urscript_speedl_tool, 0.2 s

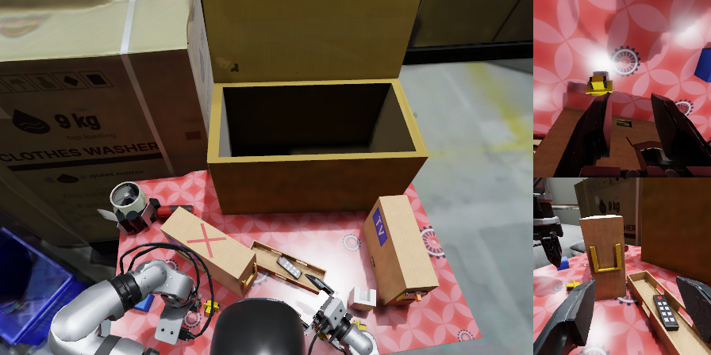R 67 775 196, -75 -4 66, 66 2 75, 79. L -192 817 173, -7 100 0, -96 -7 27, 38. Camera 899, 0 83 55, 100 0 0

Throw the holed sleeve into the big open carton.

speedl(in_tool([-0.001, -0.041, 0.088, 0.23, -0.07, 0.00]), a=5) # right
rq_move(1) # right
speedl(in_tool([0.000, 0.000, 0.000, 0.00, 0.00, 0.00]), a=5) # left
rq_move(131) # left
